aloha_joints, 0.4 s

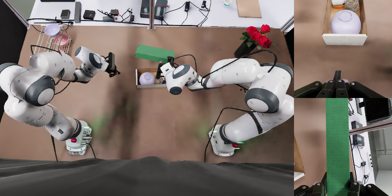R joints 21 10 30 -132 -105 135 53, 486 -119 219, 87 5 -49, 49 -14 86, 40. L joints -40 2 12 -145 -66 150 115, 423 253 131, 4 -53 -85, -100 -8 0, 0. Camera -147 4 1219, 32 2 -95, 3 -100 -1
[-0.694, 0.040, 0.203, -2.527, -1.145, 2.615, 2.011, 0.00, 0.365, 0.180, 0.517, -2.302, -1.838, 2.356, 0.924, 0.45]

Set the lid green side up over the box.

[-0.694, 0.040, 0.203, -2.527, -1.145, 2.615, 2.011, 0.00, 0.492, 0.181, 0.590, -2.435, -1.957, 2.064, 1.011, 0.00]
